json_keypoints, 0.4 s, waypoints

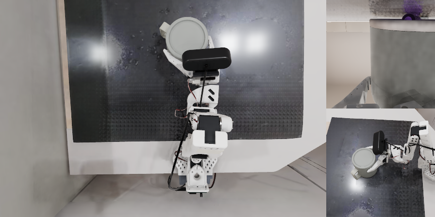R 256 -15 87, 100 -8 -3, 8 100 0, 86. Camera 150 31 563, -8 8 -99, -3 -100 -8
{"arm": {"points": [136.1, -5.4, 91.0, 251.5, -67.6, 87.2, 259.8, 38.0, 86.9]}}

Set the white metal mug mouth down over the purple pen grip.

{"arm": {"points": [136.1, -5.4, 92.3, 250.7, -76.9, 87.2, 260.4, 47.2, 86.9]}}
